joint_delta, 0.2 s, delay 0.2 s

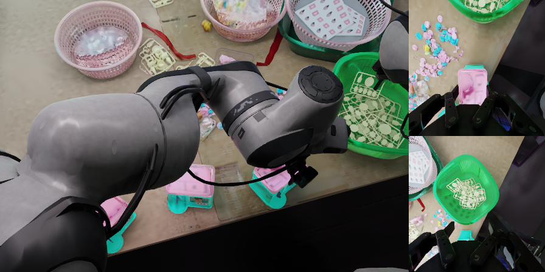R joints -25 -20 -1 -150 0 129 40, 365 -485 223, 0 0 -100, -92 -39 0, 88. L joints -26 39 -37 -102 30 130 -11, 338 -254 86, 0 0 -100, -92 -39 0, 72. Camera 67 -2 955, 41 -12 -90, -27 -96 0

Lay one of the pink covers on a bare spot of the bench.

R508491507487503505509460 L527458481477477486523460
